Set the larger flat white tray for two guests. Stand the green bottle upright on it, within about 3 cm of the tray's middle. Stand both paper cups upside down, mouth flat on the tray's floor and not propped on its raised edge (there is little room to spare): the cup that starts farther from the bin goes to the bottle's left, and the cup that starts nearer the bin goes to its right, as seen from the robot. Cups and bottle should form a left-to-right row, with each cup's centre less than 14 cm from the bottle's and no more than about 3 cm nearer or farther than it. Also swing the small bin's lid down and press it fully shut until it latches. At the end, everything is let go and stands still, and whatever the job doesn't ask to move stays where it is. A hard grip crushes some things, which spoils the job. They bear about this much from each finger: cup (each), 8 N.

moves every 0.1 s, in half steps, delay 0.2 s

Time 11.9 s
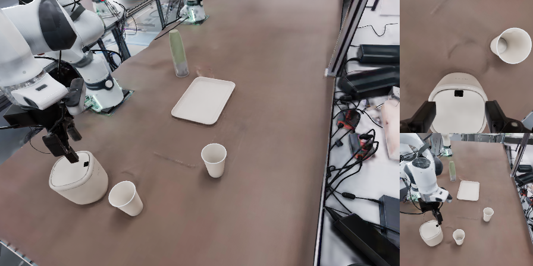C548 R401611341495600493531495405063e362495448

R572504530487486506500
R574506532487486506500
R574506530486486508500
R584508529482484510500
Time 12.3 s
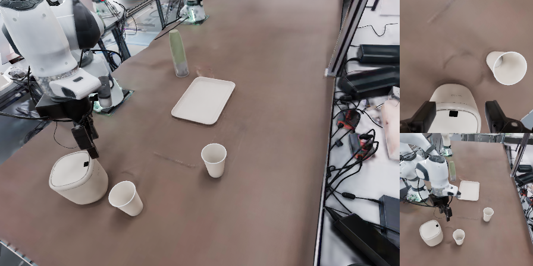C548 R413613344492598485539489409063e364495448

R571508526488486508500
R575512525488486508500
R575514521486486510500
R586518520483484513500
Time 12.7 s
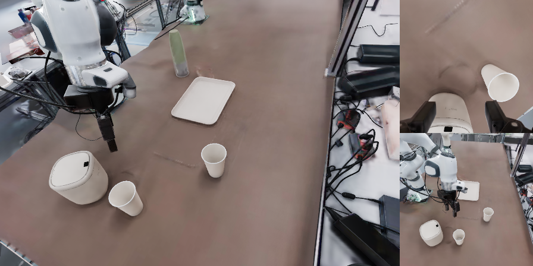C548 R424614347489597477546484413063e366494449

R570518518487488512500
R577520518487488512500
R581518513486486515500
R591516510484486515500
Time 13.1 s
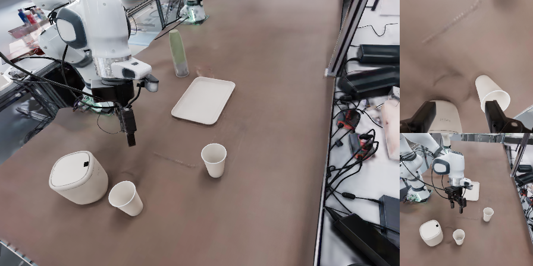C548 R434615351486594469553481418063e371495448

R577512506487488512500
R580514507488490514500
R580512507487488519500
R589512510484488522500
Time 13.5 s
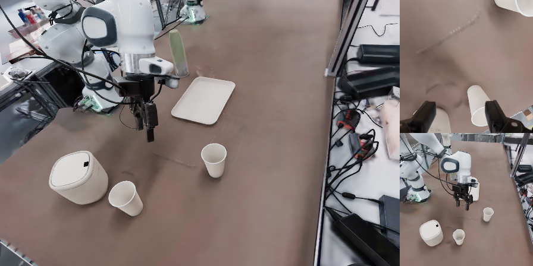C548 R445618354484591462560478423063e377496447

R574510509487490519500
R578512510485490519500
R580512507485490519500
R588512509483488520500
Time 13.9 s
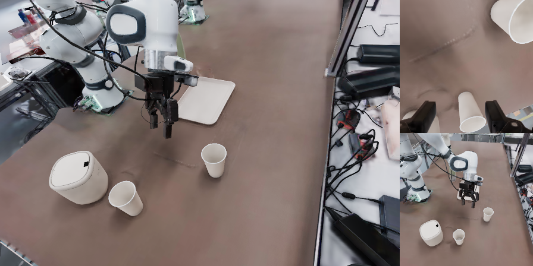C548 R457620357481587455567478429063e385497445

R573510507486492517500
R578512510485492519500
R582512508483490520500
R591512512482490522500
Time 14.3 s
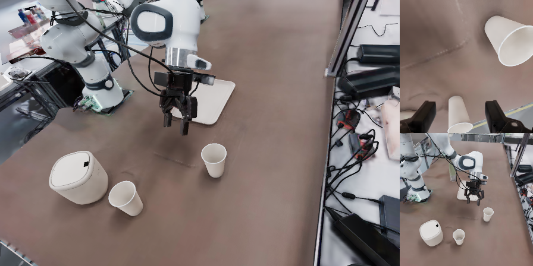C548 R467621360478583448573479435063e394500444

R576510508484492517500
R580514509485492519500
R584516508484492522500
R591518512482490524500
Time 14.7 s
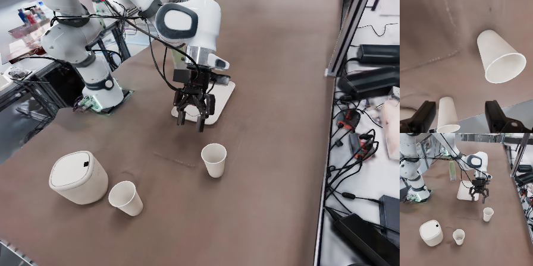C548 R478623363474577442578481441063e404505443

R578514510485492519500
R578528510486490521500
R575538506484490524500
R580546507481488527500
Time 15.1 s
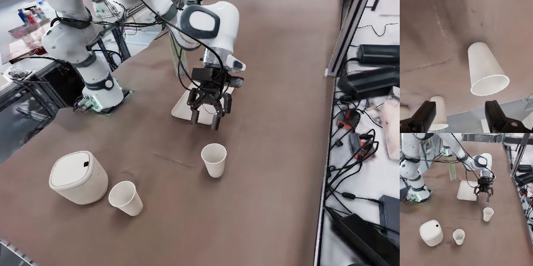C548 R489626365471571436583485446063e414512444

R565538507484492522500
R554554505486492521500
R541566498486492523500
R534578494484490524500
